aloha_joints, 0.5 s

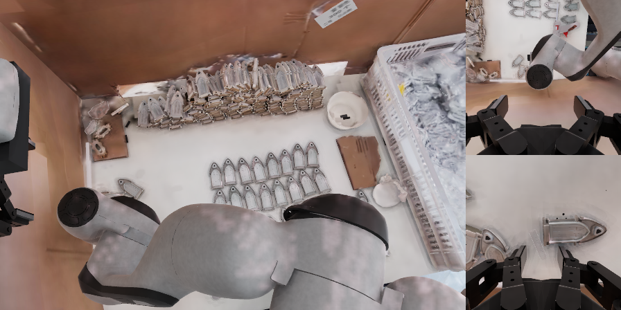R joints 49 46 11 -96 -3 148 100, 348 334 20, -3 16 -99, -100 -7 1, 41. L joints 0 -32 -1 -117 0 83 44, 358 274 511, -4 2 -100, -100 0 4, 85. Camera 215 44 901, 31 -6 -95, -19 -98 0
[0.004, -0.553, -0.021, -2.040, 0.005, 1.447, 0.770, 1.00, 0.863, 0.796, 0.189, -1.675, -0.048, 2.578, 1.747, 0.48]

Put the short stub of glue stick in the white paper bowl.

[0.004, -0.553, -0.021, -2.040, 0.005, 1.447, 0.770, 1.00, 0.872, 0.848, 0.184, -1.623, -0.053, 2.599, 1.747, 0.01]
